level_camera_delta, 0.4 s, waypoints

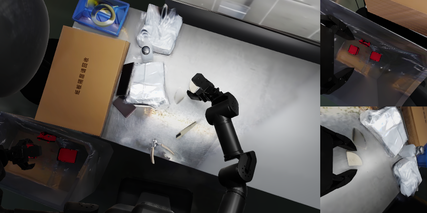R 161 1494 305, -39 84 38, 69 -1 73, 67. L -635 1506 -29, 9 100 1, 15 0 -99, 94. Camera 1502, -1 99 14, 100 1 0

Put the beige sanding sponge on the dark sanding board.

R501499498500500500459 L500500500500500500501
